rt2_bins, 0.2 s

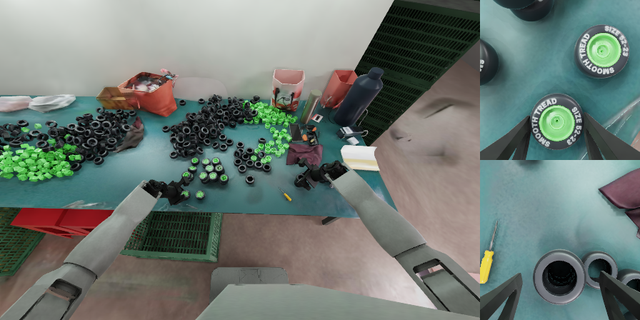R 571 -270 68, 30 35 -89, 75 -66 -1, 79. L 501 354 21, 24 -39 -89, -85 -53 0, 52. Base. Head 0 56. Camera 162 60 867, 55 0 -83, 0 -100 0

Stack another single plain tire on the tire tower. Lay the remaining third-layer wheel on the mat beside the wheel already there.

0 128 129 139 129 128 133 29 128 128 127 128 128 128 27 128 128 128 128 128
